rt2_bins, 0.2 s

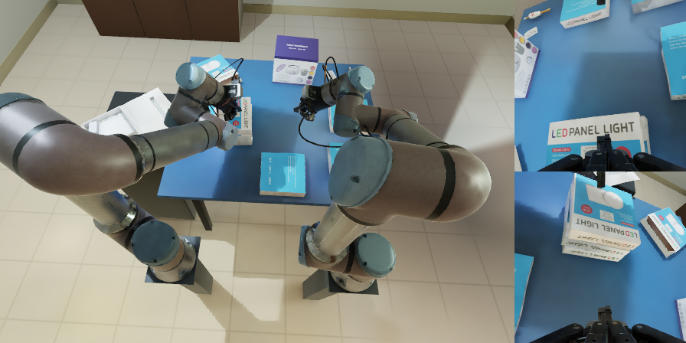R 536 -110 199, 34 46 -82, 92 3 40, 0. L 522 120 197, 39 -37 -84, -92 -6 -40, 0. Camera -189 28 986, 49 1 -87, 5 -100 2

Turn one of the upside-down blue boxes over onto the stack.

0 126 120 125 129 138 128 254 126 120 125 126 137 127 255
